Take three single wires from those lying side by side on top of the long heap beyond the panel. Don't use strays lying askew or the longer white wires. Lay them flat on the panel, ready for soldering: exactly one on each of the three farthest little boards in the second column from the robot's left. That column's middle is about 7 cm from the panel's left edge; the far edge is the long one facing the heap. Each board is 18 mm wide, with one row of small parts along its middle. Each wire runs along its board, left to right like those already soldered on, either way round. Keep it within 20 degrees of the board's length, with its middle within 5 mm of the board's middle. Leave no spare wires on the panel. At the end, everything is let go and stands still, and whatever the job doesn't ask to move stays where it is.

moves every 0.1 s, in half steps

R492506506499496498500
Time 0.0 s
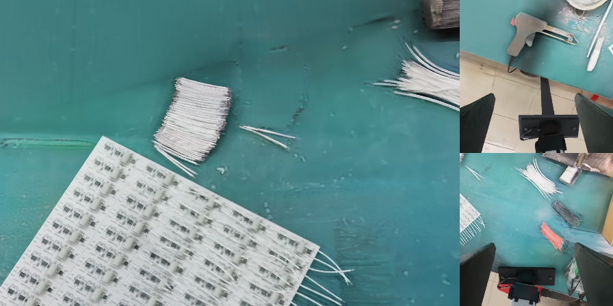C565 R558629346480588543592503538087 L396628280481587545593501537087

R472520522496488493500
R440544543491474487500
R401570562487460478500
R368592571488448472500
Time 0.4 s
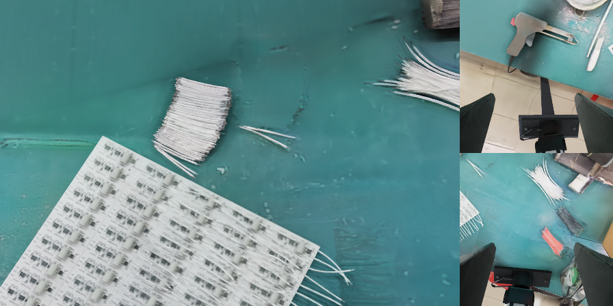C565 R547639352481593532586500552087 L396628280481587545593501537087

R339614562490438467500
R320632539493432461500
R312646512495428460500
R316650486500428459500
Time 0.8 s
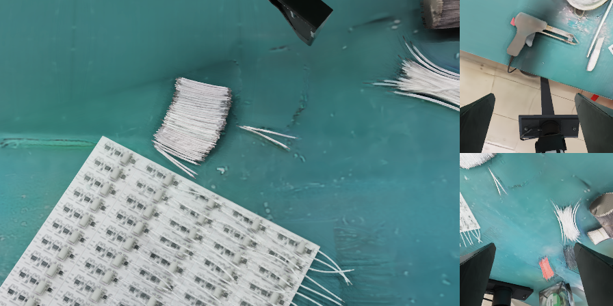C565 R516665356491598516558492581087 L396628280481587545593501537087

R337644467503434462500
R364628457506440468500
R396600461506452475500
R433560478508468483500
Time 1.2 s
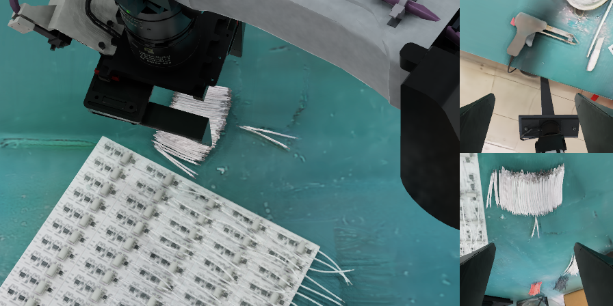C565 R494688346505599513527486595087 L396628280481587545593501537087

R463522499508482494500
R481498512508492500500
R486490517507496504500
R488494514505498503500
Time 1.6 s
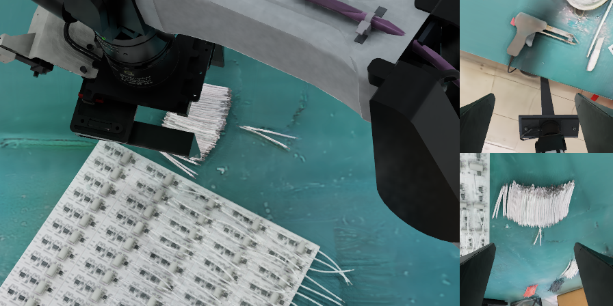C565 R492690346507599515523484596087 L396628280481587545593501537087

R489496510505498503500
R489496510505498503500
R492496508
R495496505
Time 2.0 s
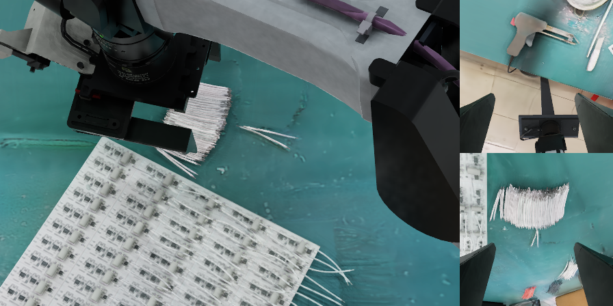C565 R491689347506598517522482596087 L396628280481587545593501537087

hold
hold
hold
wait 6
R500508502498498500460
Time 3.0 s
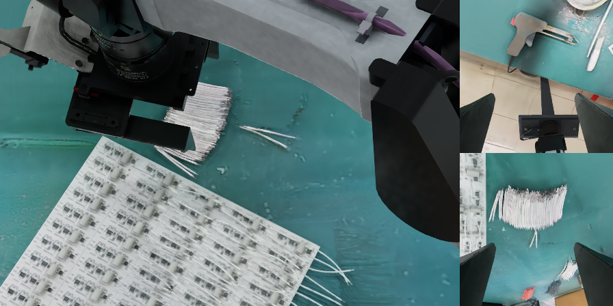C565 R491689347505598518522482596078 L396628280481587545593501537087

R501514504498498500460
R501518506498496500460
R502516507498496500460
R507518506499496498468
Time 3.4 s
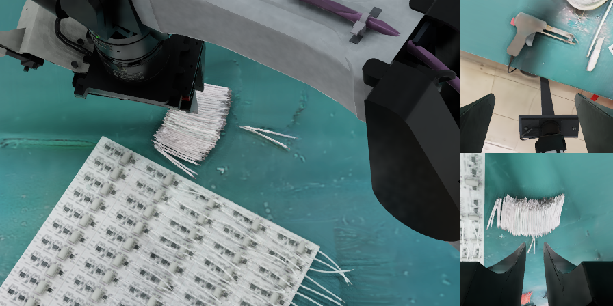C565 R489691349503598519520481596012 L396628280481587545593501537087

R511522505497498497489
R515522499495498495500
R515518497495500495500
R513514497495500495500
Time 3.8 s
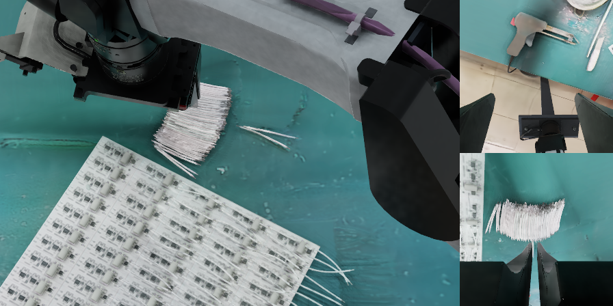C565 R489692349503598519519481596005 L396628280481587545593501537087

R513512497
R511510497
R511508497
R511508497
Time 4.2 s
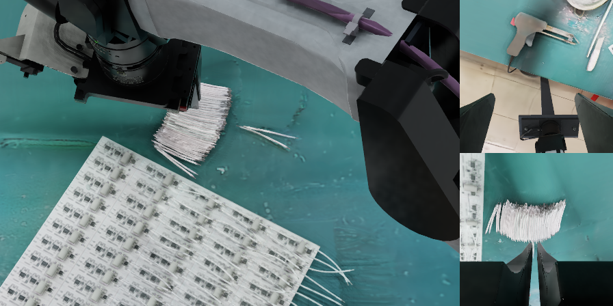C565 R489693349504598518518481597005 L396628280481587545593501537087

R511506497
R506504499
hold
hold
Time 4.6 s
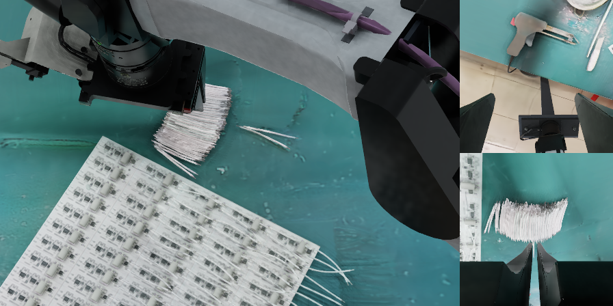C565 R490694349505598518518482597005 L396628280481587545593501537087

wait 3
R501502504
R504508507501502502500
R507510506
R505512503
R500508502
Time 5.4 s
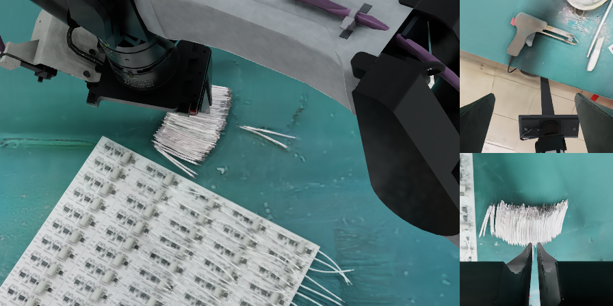C565 R492696350506598517519482596005 L396628280481587545593501537087

R498506501
hold
hold
R498496501
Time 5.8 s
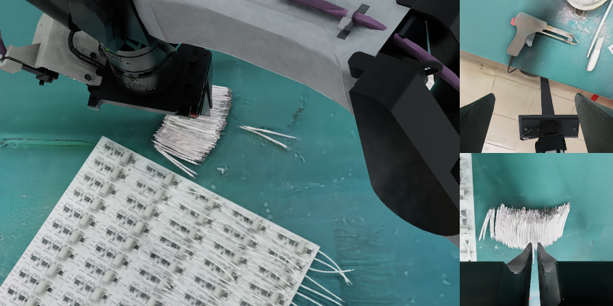C565 R492698350506598517519482596005 L396628280481587545593501537087

R498496501
R498494501
R498492501
R498492501
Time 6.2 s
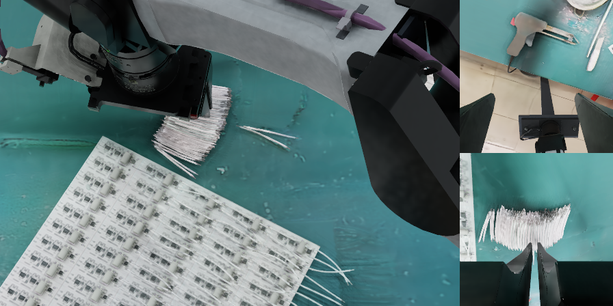C565 R492698350506598517519482596005 L396628280481587545593501537087

R498492501
R498492500
R498492500
R498492500
R498492501
R498490501
R498496501
R498500501
hold
R500500500
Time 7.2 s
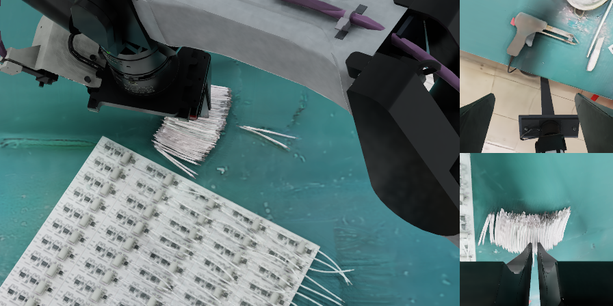C565 R491699350506598517519482596005 L396628280481587545593501537087

hold
hold
R500500500
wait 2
R500502500
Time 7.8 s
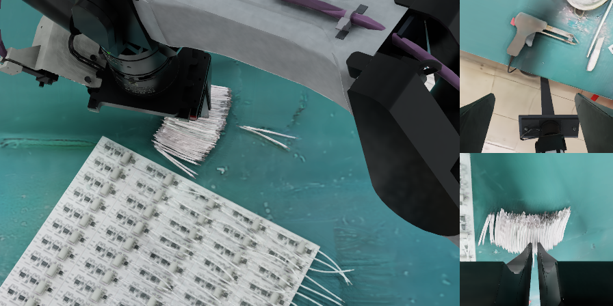C565 R491699350505598518519482596005 L396628280481587545593501537087

hold
R500504500
R500504500
R500506500
R500508500
R500508500
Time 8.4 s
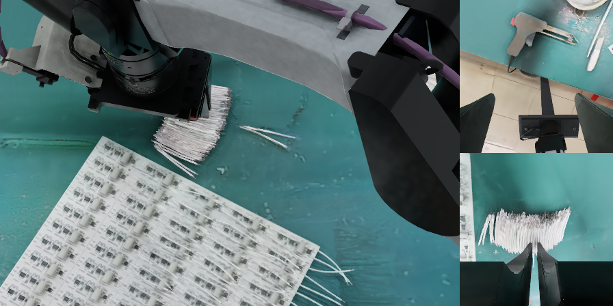C565 R491699350505598518519481596005 L396628280481587545593501537087

R500510500
R500508500
R500508500
R500508500
R500508500
R500508500
R500508500
R500508500
R500508500
R502508500
R500508500
R500508500
R500506500
R498486501501500502500
R493464504506500508500
R490444506509500513500
R490424508510500517500
R495426505509500513500
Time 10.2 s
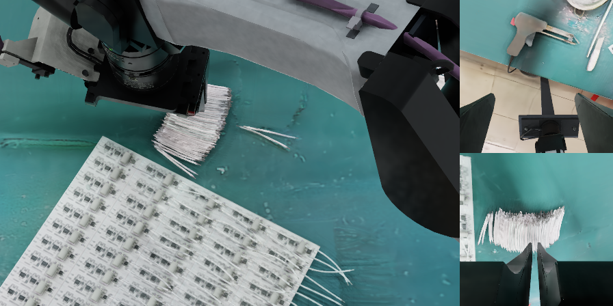C565 R490696351501598521520480596005 L396628280481587545593501537087

R495436503508500510500
R500462498501500502500
R501478494499500498500
R499484494497500495500
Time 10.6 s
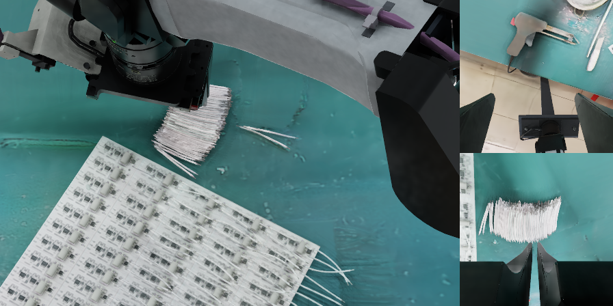C565 R491693350501598521520480596005 L396628280481587545593501537087

R495490497497502495500
R494496499
R497508495495502495500
R498512493496500493500
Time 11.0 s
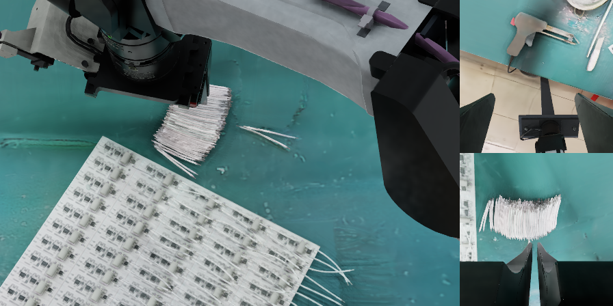C565 R491693350503598519520481596005 L396628280481587545593501537087

R496508493495500495500
R495504495
R495498497
R495494497
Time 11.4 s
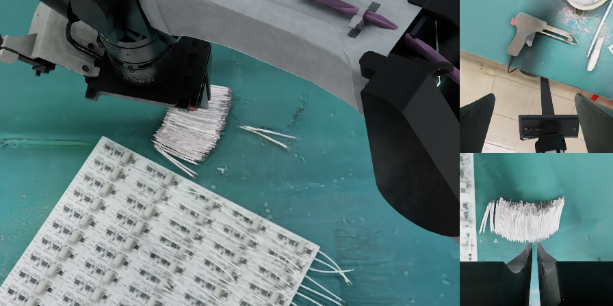C565 R491694350505598518519481596005 L396628280481587545593501537087

R495494497
R495496497
R494498499
hold
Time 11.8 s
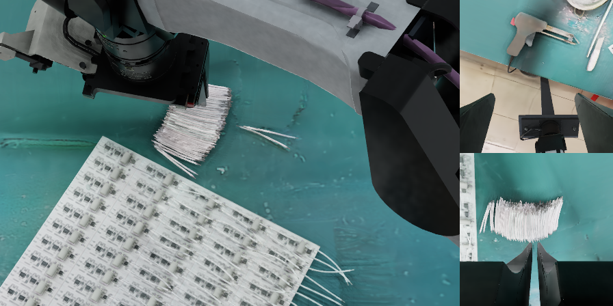C565 R491694350505598518519482596005 L396628280481587545593501537087

hold
hold
hold
hold
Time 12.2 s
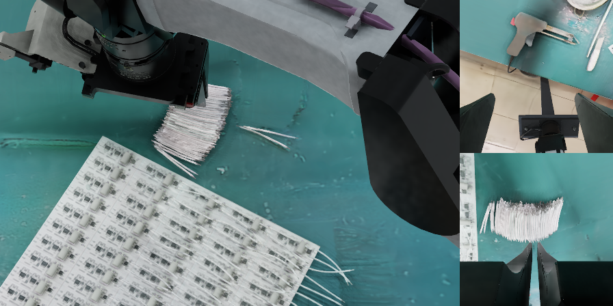C565 R491694350505598517520482596005 L396628280481587545593501537087

R500506500
R500510500500498498500
R502516499
R502522499
R502520499
R507518496
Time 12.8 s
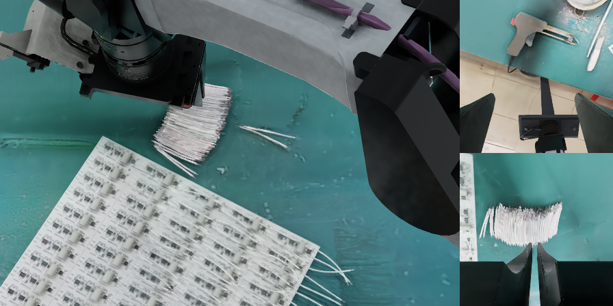C565 R490695351504598518520481596005 L396628280481587545593501537087

R510516494
R508516494
R508514494
R507514496
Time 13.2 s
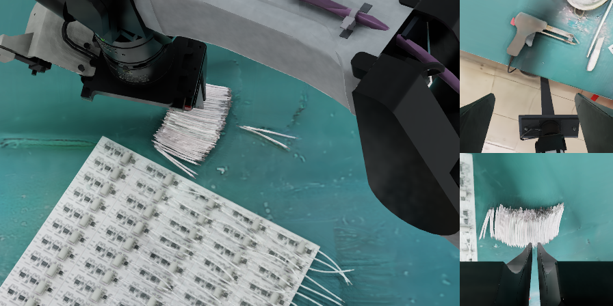C565 R490696350505598518520482596005 L396628280481587545593501537087

R507510496
R503506497
hold
hold
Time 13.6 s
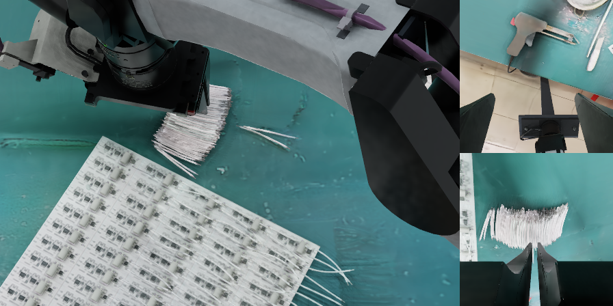C565 R491697350506598517520482596005 L396628280481587545593501537087

hold
R498504500
R500510502
R500510502
R502508500
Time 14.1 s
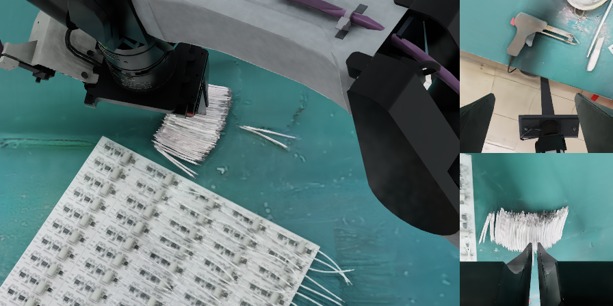C565 R491698350505598517520482596005 L396628280481587545593501537087

R502506500
R502506500
R502504500
R502504500
R502504500
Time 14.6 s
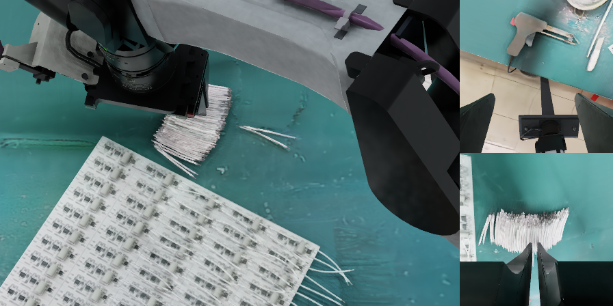C565 R491698350505598517519482596005 L396628280481587545593501537087

R502504500
R500504500
R500504500
R500504500
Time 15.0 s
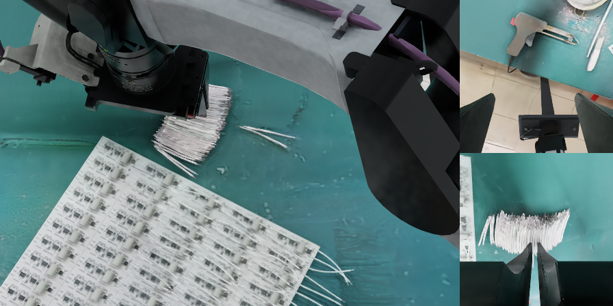C565 R491699350506598517519482596005 L396628280481587545593501537087

R500504500
R500504500
R500506500
R500508500
R500508500
R500508500
R502508500
R500508500
R502508500
R502508500
R502508500
R502508499
R502508500
R502508500
R502506500
R502506500
R502508500
R502506500500500500494
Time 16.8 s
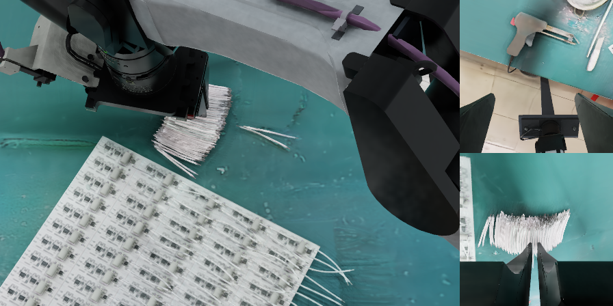C565 R491699350506598518519481596003 L396628280481587545593501537087

R502506500500500500494
R502508500
R502508499
R502508499
R500486502501500504500
R495464503504500507500
R493444504507500512500
R490424506510500517500
R492416500505500512500
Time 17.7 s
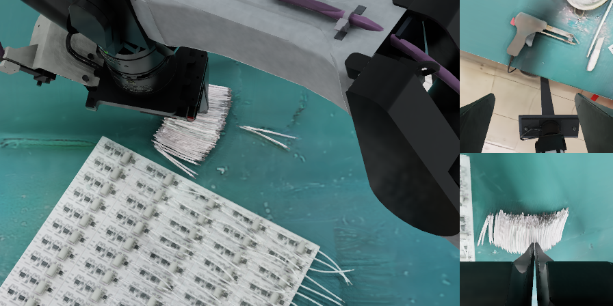C565 R491698350506598518519481596000 L396628280481587545593501537087

R493410494501500504500
R490412491501500504500
R483426492502500507500
R488454491
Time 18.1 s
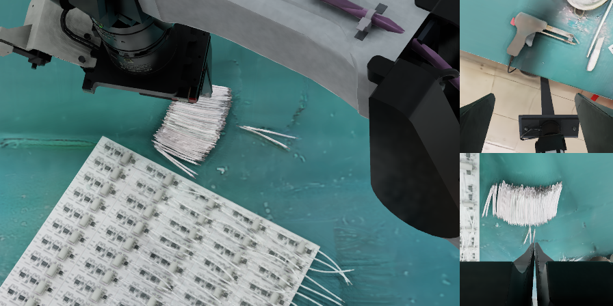C565 R492688349508598517518482597000 L396628280481587545593501537087

R487468495502502507500
R488478499502502507500
R490478500502502507500
R490478500502502507500
R490478500502502507500
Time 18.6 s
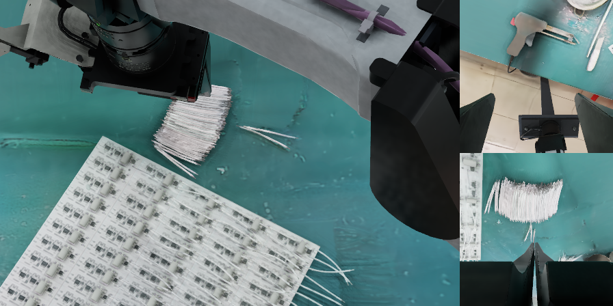C565 R491687348507598517518482597000 L396628280481587545593501537087

R490480498
R492486498
R497488497
R498490500
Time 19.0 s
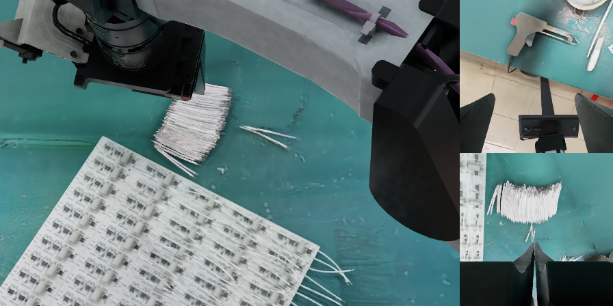C565 R490686348505598518519482597000 L396628280481587545593501537087

R500492500
R500492502
R500492500
R500492500
R500494500
R500494502
R502494500
R502494500
R502494500
R502494500
R502494500
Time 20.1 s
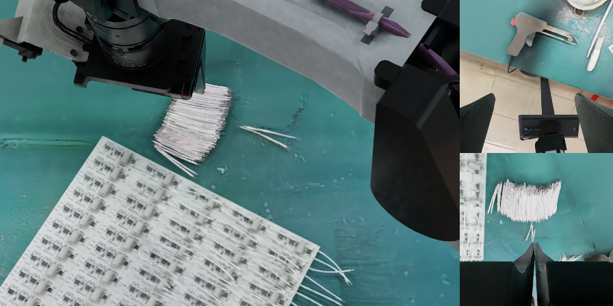C565 R490685348505598518519482596000 L396628280481587545593501537087

hold
hold
hold
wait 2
R490508483507508498500
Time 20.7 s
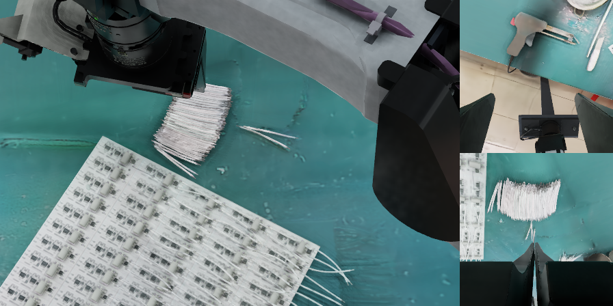C565 R490684348505598518519481596000 L396628280481587545593501537087

R478512464513514497500
R465522442517520496500
R457526432522522495500
R466526444521522497500
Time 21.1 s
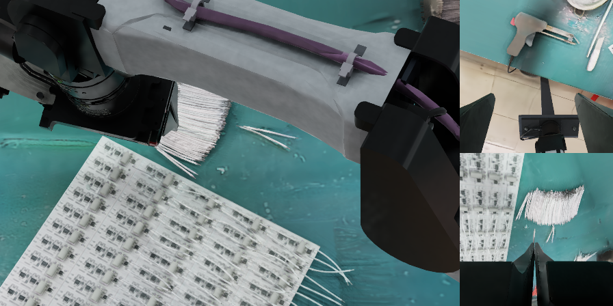C565 R483686337506597524524475594000 L396628280481587545593501537087

R473534457522524495500
R483542467520524494500
R484544473518524492500
R489548479514520491500
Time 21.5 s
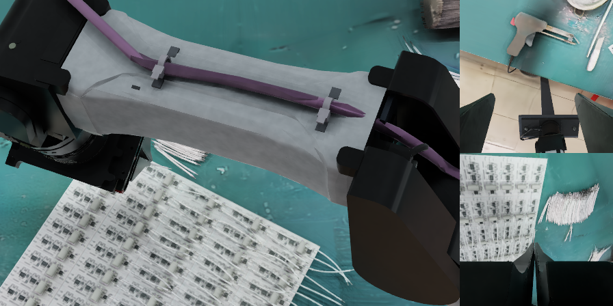C565 R479686330506595532532468589000 L396628280481587545593501537087

R493556486515518489500
R494558492515518489500
R497556495515516489500
R497556497515516489500
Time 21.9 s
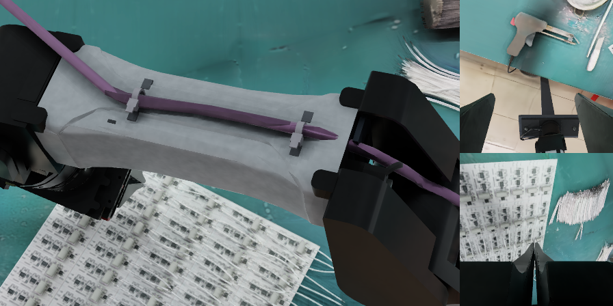C565 R477690327510593536538463585000 L396628280481587545593501537087

R498548500513512491500
R499550504511512490500
R499550506511510490500
R499552506513510491500
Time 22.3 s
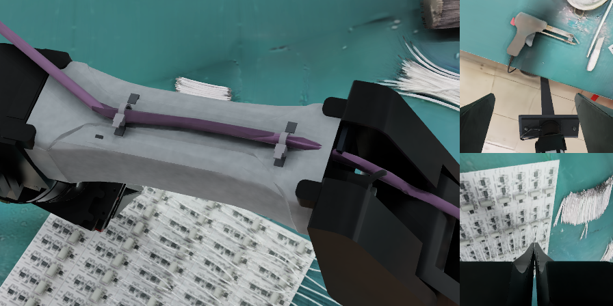C565 R477692327512591539542460581000 L396628280481587545593501537087

R499548504511508490500
R499542504508504492500
R501540506506502493500
R501538506506502493500
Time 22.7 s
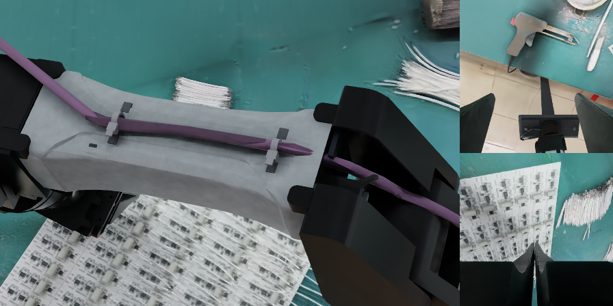C565 R476693326513591541543458580000 L396628280481587545593501537087

R505538505504502491500
R507538506505502489500
R505534503502502490500
R503524503501500494500
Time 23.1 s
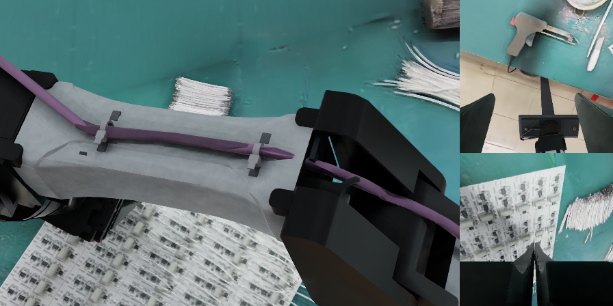C565 R477697327517589541542455579000 L396628280481587545593501537087

R500508502
hold
hold
hold
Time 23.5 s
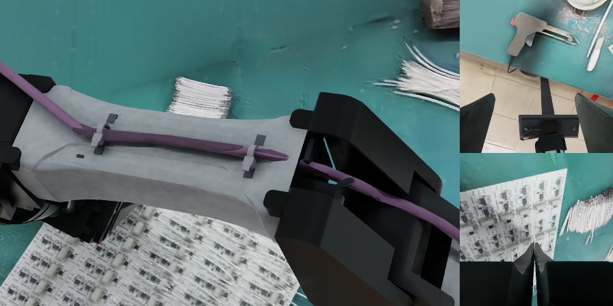C565 R477698327517589542542455579000 L396628280481587545593501537087

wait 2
R502504499
R505508497
R507510498
R505506497
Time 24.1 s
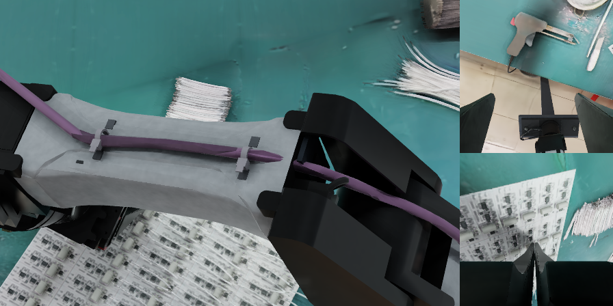C565 R478701327518589542542454579000 L396628280481587545593501537087

R502500500
hold
hold
hold
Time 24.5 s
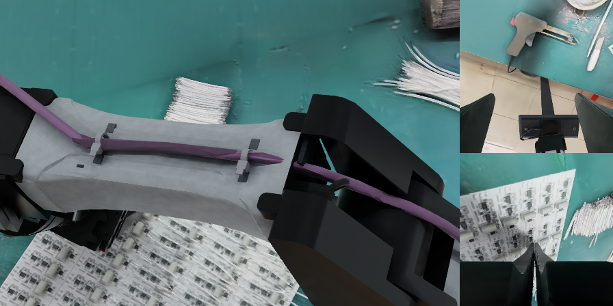C565 R478701327517588543541453578000 L396628280481587545593501537087

hold
hold
hold
hold
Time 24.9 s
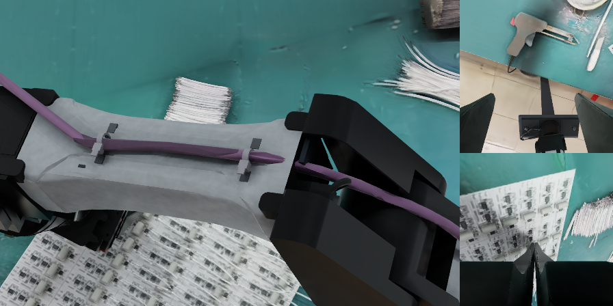C565 R478701327517588543541454578000 L396628280481587545593501537087

R499498496498500501514
R499498496498500501507
hold
hold
